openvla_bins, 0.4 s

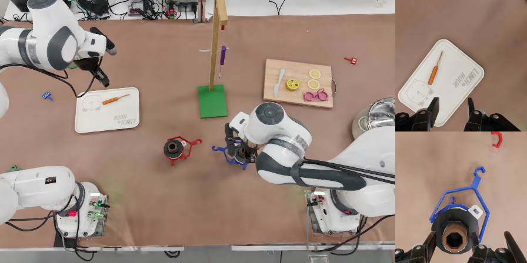R 187 75 928, 0 35 94, -8 -93 35, 50. L -361 -193 890, 4 33 94, 70 66 -26, 40. Camera 1045, -1 -36 -93

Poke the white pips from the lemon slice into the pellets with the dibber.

127 122 112 128 128 128 151 98 109 118 139 152 131 121
